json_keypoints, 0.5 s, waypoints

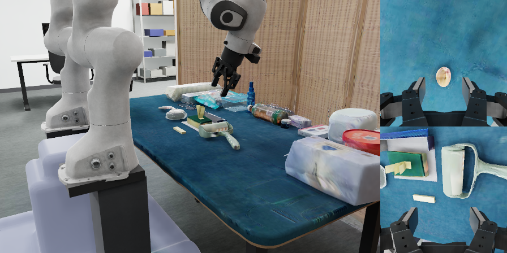R 422 -162 192, -16 38 -91, -6 -93 -37, 62. L 254 468 55, 0 0 -100, -94 -35 0, 45. Camera -219 -1110 411, 46 84 -30, 87 -48 -1
{"right": {"points": [441.7, -207.9, 301.0, 424.7, -124.4, 207.0, 419.5, -200.6, 176.3]}, "left": {"points": [253.7, 468.0, 174.9, 223.4, 456.6, 54.8, 284.5, 479.7, 55.0]}}

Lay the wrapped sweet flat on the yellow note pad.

{"right": {"points": [441.5, -207.9, 300.7, 424.5, -124.4, 206.8, 419.2, -200.2, 176.2]}, "left": {"points": [254.1, 469.1, 142.4, 224.4, 459.4, 22.5, 282.8, 478.6, 22.2]}}
